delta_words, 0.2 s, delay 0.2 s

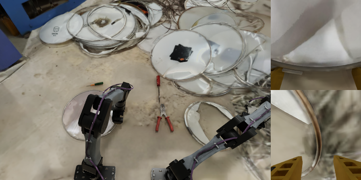R 617 875 356, -1 100 0, 96 1 -29, 42. L -96 930 454, -13 99 0, 5 1 100, 93. Camera 945, 1 83 56, 100 -1 0

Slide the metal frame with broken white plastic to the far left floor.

R right 0 tipaway 0 open 1 L left 55 away 5 tipnear 3 ccw 5 tipleft 2 close 1
